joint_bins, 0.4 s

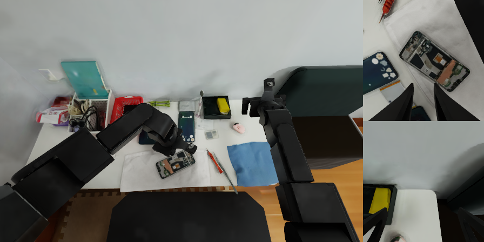R joints -7 10 1 -85 -1 -1 34, 615 -278 158, 85 -10 -52, -2 -99 15, 99. L joints 28 -18 -51 81 12 -74 -58, 431 54 88, -6 -20 -98, -88 47 -4, 29. Torso joints 220. Base. Camera 217 25 669, 50 0 -86, 0 -100 0

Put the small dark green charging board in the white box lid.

128 128 128 128 128 128 128 253 144 142 80 123 108 123 140 74 128 128 128 128
